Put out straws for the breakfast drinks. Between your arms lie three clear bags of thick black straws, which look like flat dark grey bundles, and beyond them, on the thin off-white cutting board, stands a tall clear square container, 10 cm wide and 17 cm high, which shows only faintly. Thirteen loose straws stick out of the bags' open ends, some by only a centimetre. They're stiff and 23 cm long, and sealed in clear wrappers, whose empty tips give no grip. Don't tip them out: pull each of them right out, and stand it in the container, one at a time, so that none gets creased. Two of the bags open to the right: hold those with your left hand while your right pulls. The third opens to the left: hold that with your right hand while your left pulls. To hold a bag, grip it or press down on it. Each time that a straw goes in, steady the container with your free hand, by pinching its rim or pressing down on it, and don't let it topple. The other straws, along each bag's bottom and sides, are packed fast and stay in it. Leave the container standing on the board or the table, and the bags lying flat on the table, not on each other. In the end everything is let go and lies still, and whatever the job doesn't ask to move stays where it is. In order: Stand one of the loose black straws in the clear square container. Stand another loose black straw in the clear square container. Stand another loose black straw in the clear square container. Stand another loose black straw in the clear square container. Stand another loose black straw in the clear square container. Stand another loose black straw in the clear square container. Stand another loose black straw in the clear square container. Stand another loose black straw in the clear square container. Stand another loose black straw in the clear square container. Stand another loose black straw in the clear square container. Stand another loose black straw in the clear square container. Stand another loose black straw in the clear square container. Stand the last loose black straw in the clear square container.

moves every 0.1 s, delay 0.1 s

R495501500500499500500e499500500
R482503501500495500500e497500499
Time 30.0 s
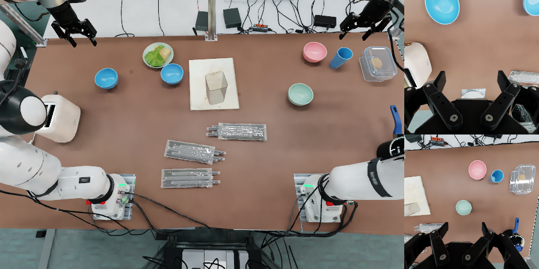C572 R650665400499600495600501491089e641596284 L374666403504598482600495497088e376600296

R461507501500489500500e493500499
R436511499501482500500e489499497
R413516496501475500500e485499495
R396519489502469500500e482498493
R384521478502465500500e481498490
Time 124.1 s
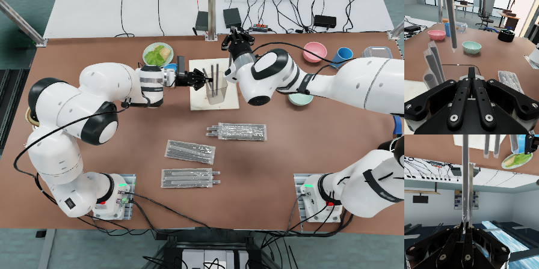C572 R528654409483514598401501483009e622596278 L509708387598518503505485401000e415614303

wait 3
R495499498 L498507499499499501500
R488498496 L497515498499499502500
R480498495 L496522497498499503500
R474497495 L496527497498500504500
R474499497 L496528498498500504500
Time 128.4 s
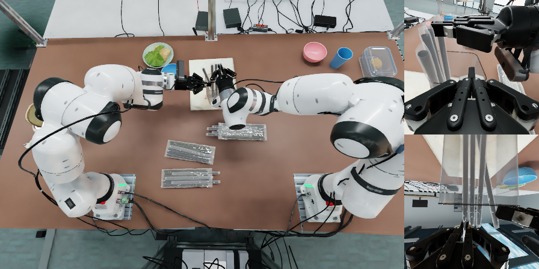C572 R518703405484515598401502483009e599611292 L508715385598521502506482402000e416616304

R501499503 L499515501
L499515501
L499515501
L499515501
L499515501
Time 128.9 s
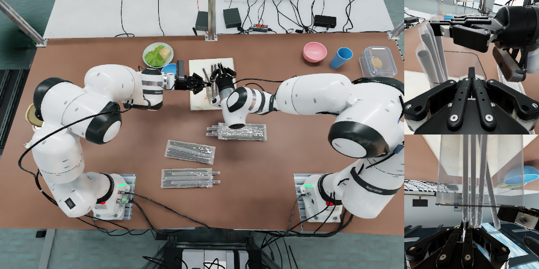C572 R518703406484514598401502483009e598612293 L508715385598521502506482402000e416616304

L499515501
L499515501
L499515501
L499515501
L499515501
L499515501
R501500498500500500517 L499515501
R501500497500500500517 L499515501
R501499496500500500517 L499515501
R502499495500500500508 L499515501
R505498484499500501500 L499515501
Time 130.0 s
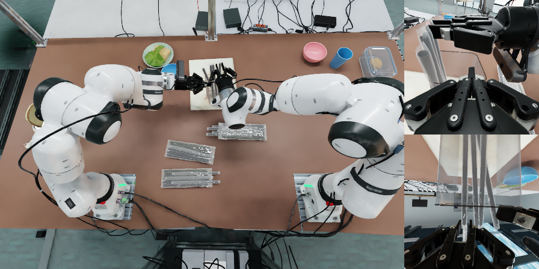C572 R517703406483514598401502483026e598612292 L508715385598521502506482402000e416616304

R508496474 L499515501
R512496461493504506500 L501504502501499501500
R517494452488508511500 L503493504502499500500
R521493447484511514500 L504480505503499498500
R522493445482512515500 L504467507504499497500
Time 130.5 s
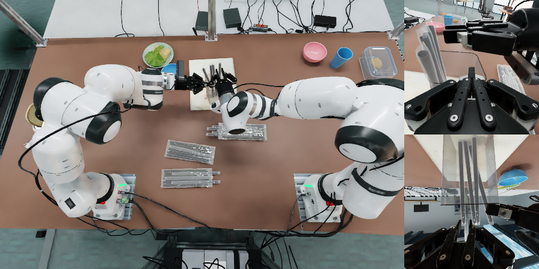C572 R517704397485520597401494486026e600609289 L508715385598521502506482402000e416616304

R523495446481512515500 L499464505505499496500
R524498447480513515500 L492463503505499496500
R523500447480514515500 L479471495503499497500
R522502447480514514500 L468479488502500498500
R520503447480514513500 L463486478502500499500
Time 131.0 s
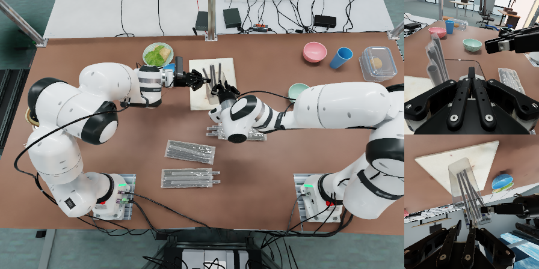C572 R521703379492540591404472504026e609601280 L506710387598519503506484401000e414613302

R519505447480514513500 L462489472501500500500
R518506448480515512500 L467491465502501501500
R517507448479515511500 L471492461502501501500
R515508448479515510500 L477494459502501502500
R514509449479515509500 L481496458502501503500
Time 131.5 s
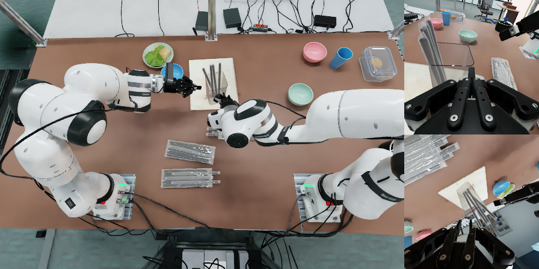C572 R524706361498562579414459530026e615597274 L494714378597524501505482402000e409609299

R513510450480515508500 L485499457502501504500
R512511450480515507500 L488500456502501505500
R510514450479515507500 L489500456502501505500
R508515450479515507500 L489500456502501506500
R507517451480516506500 L489500456502501505500
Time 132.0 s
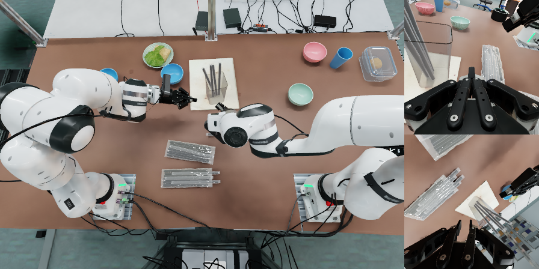C572 R525710345502580560429458557026e619596270 L488720364595532499505480402000e405604294

R505518451480516506500 L489500456502502505500
R503520452480517505500 L489500456502502505500
R502522452480518505500 L490500456502502505500
R499525453481519505500 L490500456502502505500
R497529454482521505500 L490500456502502505500
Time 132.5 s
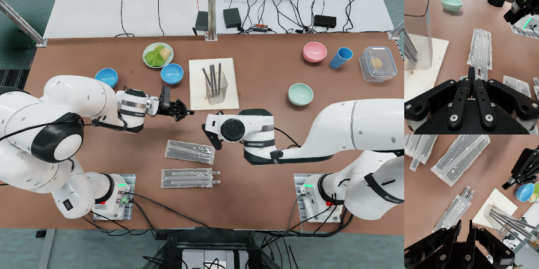C572 R524716329504592539448468579026e618596270 L484727349591541496506477403000e401601288

R493533455482522504500 L490500457502502505500
R490536456482522504500 L490500457502502505500
R486537458483523504500 L491500458502502504500
R483537460484524504500 L491500458503502504500
R479537463486524504500 L491501459503501504500
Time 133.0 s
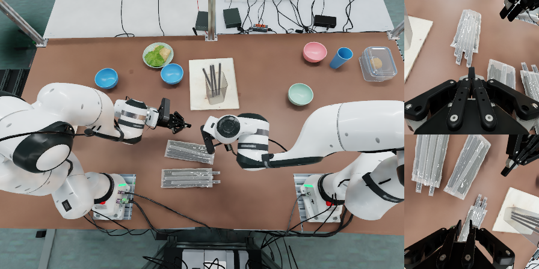C572 R521727315504598519474482595026e614598272 L480733334586551492505475403000e398598284

R477538464487524504500 L492501460502501504500
R476539466488524503500 L492501461502500504500
R476538468489523503500 L493500464502500503500
R481529475491517502500 L496496473503499502500
R484523479492513501500 L495497479503499501500
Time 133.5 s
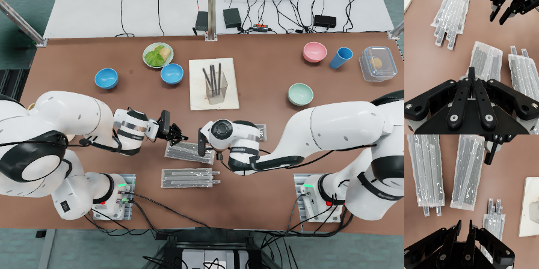C572 R514740306501600507504493600026e605602276 L475740320580558488505473404000e397597280

R488518483494511501500 L494498483503499501500
R489514484494509501500 L494500486502499501500
R491512485495508500500 L495499488503499501500
R493513486495505500500 L497498491503499500500
R494513488496504499500 L499498493503499500500
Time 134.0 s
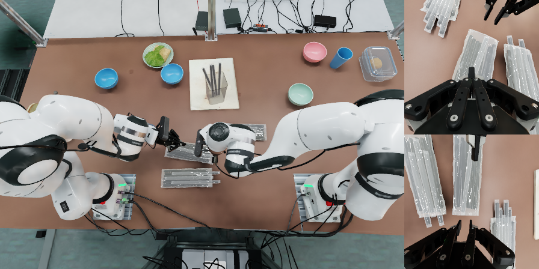C572 R511746303499600504515496599026e600605278 L472744314577562487506472404000e397597279

R495514489496503499500 L499498495
R496514490496503499500 L499499497503500500500
R496514491496502499500 L499500497
R497514492496502499500 L499501497502500500500
R497511492497502499500 L500501497
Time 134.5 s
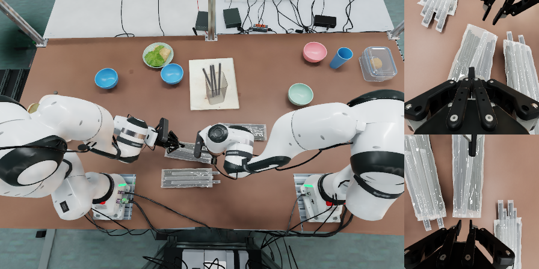C572 R511750302500600503516498599026e598606279 L470745312576563487507472404000e397597279

R497508493497502499500 L501500498
R497505493497502499500 L502499499
R497503494497502500500 L503498499503500499500
R498503494497502500500 L503497500503500499500
R498503494497502499500 L503497500503500499500
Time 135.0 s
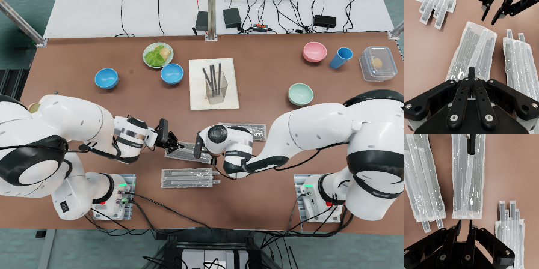C572 R510751301499600502517498599026e597607279 L470746312576564486507472404000e397597279

R499503494 L502497501
R499503495 L501497501
R499502496 L500497502
R500500498 L500497502
R501499499 L500497501
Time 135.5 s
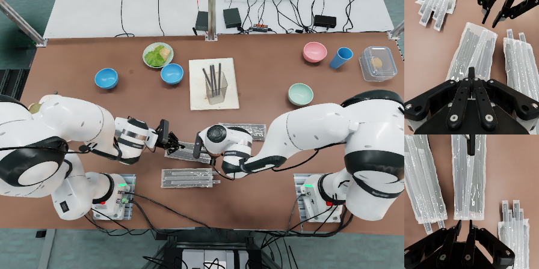C572 R510752300500600500519500598026e596608280 L470746311576564488506474404000e398597279

L500497501
L500497501
L500497501
L500497500
L500497500
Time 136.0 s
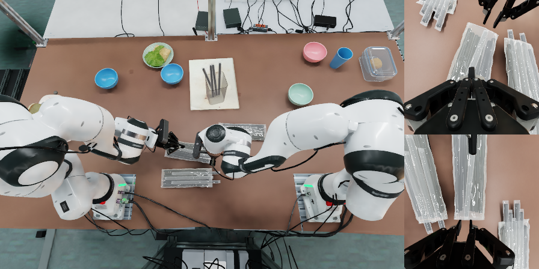C572 R510752300500600500518500598026e596608280 L470746312576564488507474404000e398597279

L500497499
L500498499
hold
hold
hold
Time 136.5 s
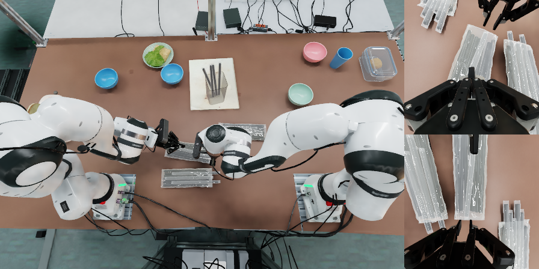C572 R510752300500600499518500598026e595608280 L471745312576564488506474404000e397596279

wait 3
R501508500 L496506498499500502500
R501518500 L493512496498500503500
R499526500 L491515495498500504500
R496533501 L491517495497500504500
R489529503 L492518496497500504500
R484523506 L493519497497500504500
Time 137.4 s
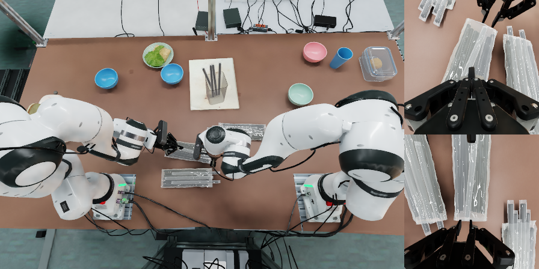C572 R510757299501600498518502598026e594610281 L468747310575565488507474404000e397596279

R484515508 L493520498497500504500
R486510508503500501500 L493521498497500504500
R491507507503500501500 L494520499498500504500
R494506506503500501500 L495519499498500504500
R495506505503500501500 L497516500498500503500
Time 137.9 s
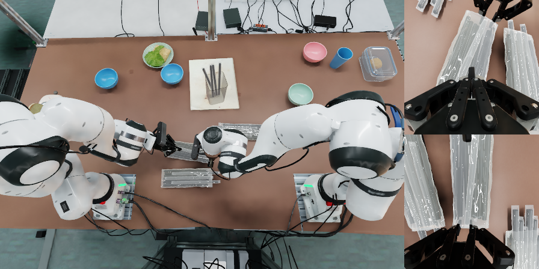C572 R507760299501600497518503598026e590613282 L466750309573567487508472404000e398597279

R496507505503500501500 L498514500498500503500
R497507504503500501474 L499513501
R498506503502500500474 L499513501
R499504502501500500474 L499513501
R498501502501500500491 L499513501
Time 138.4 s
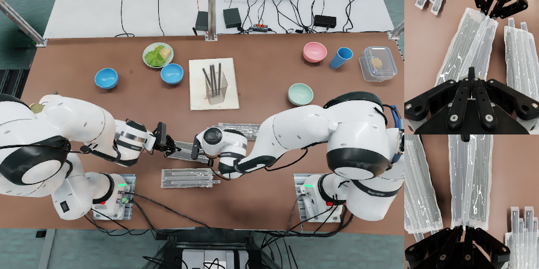C572 R507761300500600499518501598009e590614282 L465751309573567487508472404000e399597280

R499501502501500500491 L500512501
R499501502501500500491 L500512501
R503490498 L498511500
R506478493 L495511499
R517479491 L495511498
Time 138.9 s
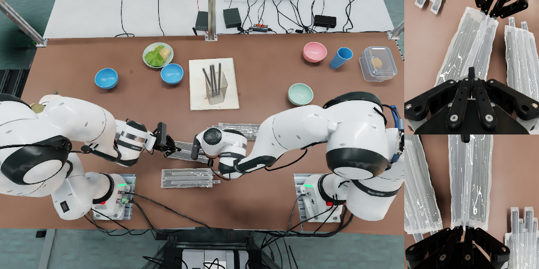C572 R507761300500600499518501598009e590613282 L465751309573567487508472404000e399597280

R527480490 L495511498
R541483488 L495511498
R552488487 L495511498
R558490488 L495511498
R561491489 L495511498
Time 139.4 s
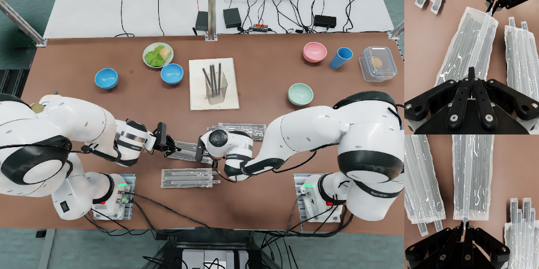C572 R514759297501600500517500599009e594609280 L465751309573567487509472404000e399597280

R562491491 L495511498
R561490492 L495511498
R561490494 L495511498
R560490495 L495511498
R560490495 L495511498
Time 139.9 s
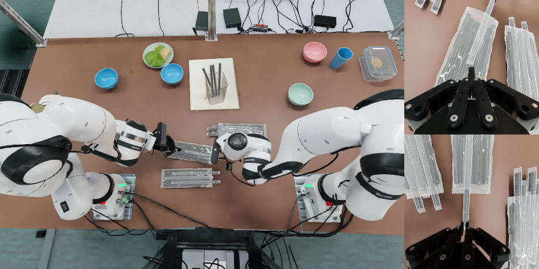C572 R532759295501600500518500598009e602603277 L465751309573567487509472404000e399597280

R560490494 L495511498
R560489492 L495511498
R559487490 L495511498
R559484494 L495511498
R559481498 L495511498
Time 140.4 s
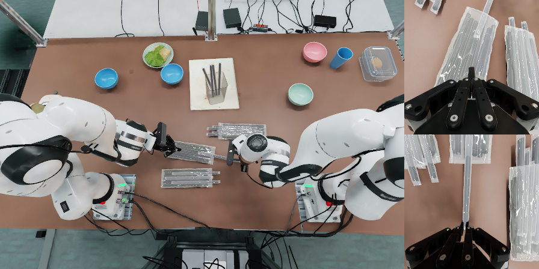C572 R549759292501600500518500598009e612599273 L465751309573567487509472404000e399597280

R552476503 L495511498
R545472506 L495511498
R533462504 L495511498
R524454499 L495511498
R514454500501497499491 L502500502500500499500
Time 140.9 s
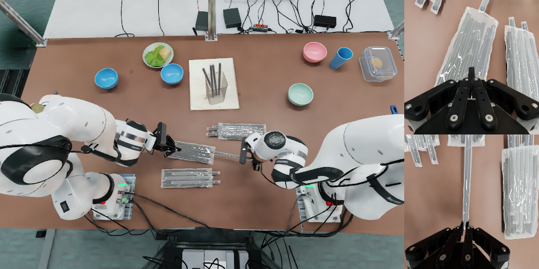C572 R561752293501600500518500598009e624594266 L465751309573567487509472404000e399597280

R507458500501495497491 L508489505501500497500
R501464503501492495491 L515477509503500494500
R495469508500489494491 L522464512504500491500
R492472513501488492491 L527453514506500488500
R495481510500491494491 L523457510505500489500
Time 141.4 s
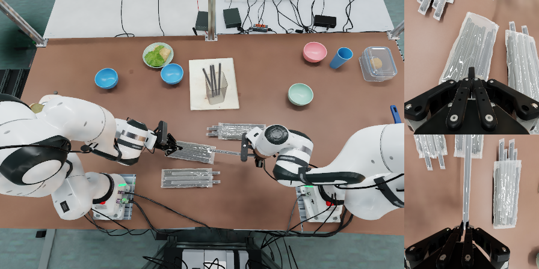C572 R561738296505600502511498599009e636592258 L468748311574566488508474404000e398597279

R491475521501487491491 L523452515505500488500
R486469531501482488491 L525448522505500486500
R483465538501481487491 L522452527505499487500
R480467539501482487491 L517458531504499488500
R482472537501483488491 L511466530503500490500
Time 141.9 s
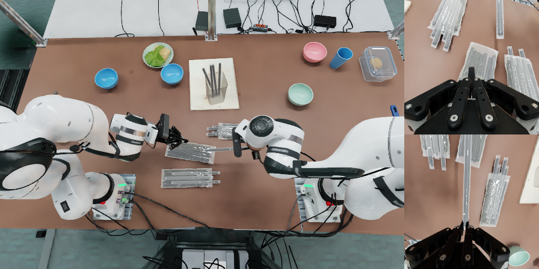C572 R555726305516599507493494600009e634592259 L476736318582557492506478403000e392595277

R484475534501483488491 L509471530502500491500
R484475533500482488491 L508474531502500492500
R485474532500483489491 L508477530501500493500
R485473532501483490491 L508479531501500493500
R485472533501482490491 L508482532500501493500
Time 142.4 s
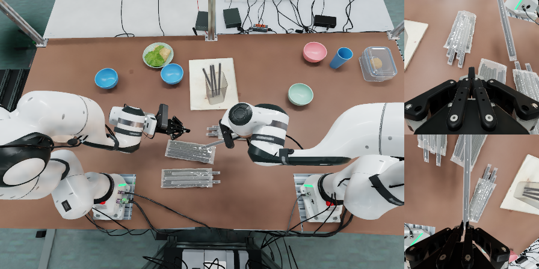C572 R548715318526595516472492596009e627593264 L479728329586550496506481402000e391595278

R486473532501482490491 L508484531500501494500
R486472532501482490491 L508486533500501494500
R485472532502482490491 L509487533500500495500
R486473531502483491492 L509487532499501495500
R486473531502482491492 L509486532499501495500
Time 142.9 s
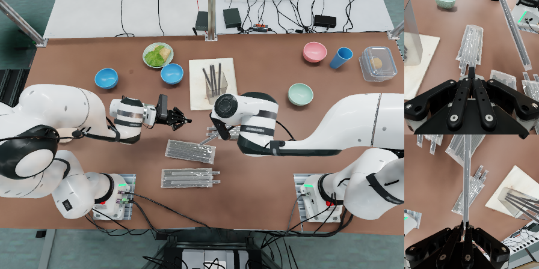C572 R541703332530591527452490587009e622595268 L482723340590544498507482402000e393596281

R487473532502482491492 L508485533500501494500
R488474530502482491492 L507486533500501495500
R488474531503482491492 L507486533500501495500
R488473532503482491492 L508485534500501495500
R490475530503483492492 L508485531500501495500
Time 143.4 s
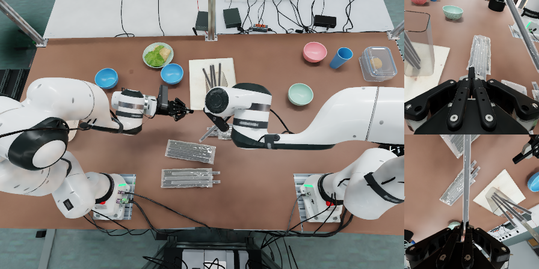C572 R535693344530586540433489574009e619596270 L485719351592538500507482402000e396598285

R490474532504483492492 L508485532500501494500
R491474534505482492492 L507485533500501494500
R492476531504483493492 L506486532500501495500
R491477533505482493492 L507486534500501495500
R490476535506482494492 L509484535500501495500
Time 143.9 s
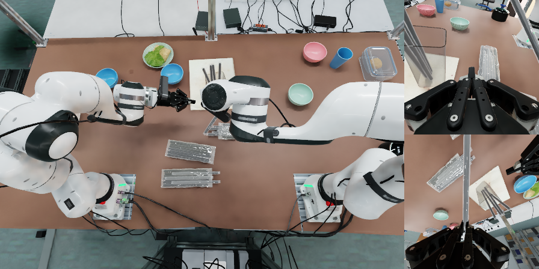C572 R531682357527580554419489557009e618596271 L487714362595532502508482402000e399600289

R491480531506483494492 L508485532500501495500
R492479532507483494492 L511485534500501494500
R493477534508482494492 L514486535501501494500
R495481528507485494492 L513488531501500495500
R498479530508484494492 L520489533501500495500
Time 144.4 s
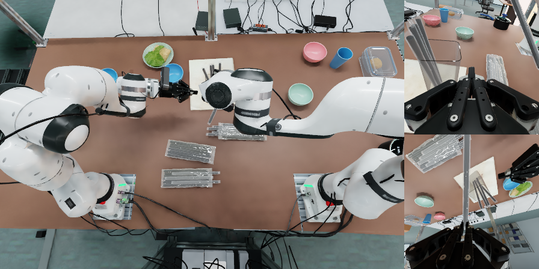C572 R527673370519571568409488538009e618596272 L491710372596527502507483402000e403604294

R498477532510483494492 L526489535501499494500
R499475535512482494492 L535490535501500493500
R502475536513482493492 L542494533501500494500
R506477535515482493492 L543498527501501495500
R509479534517482493492 L541500522501501496500
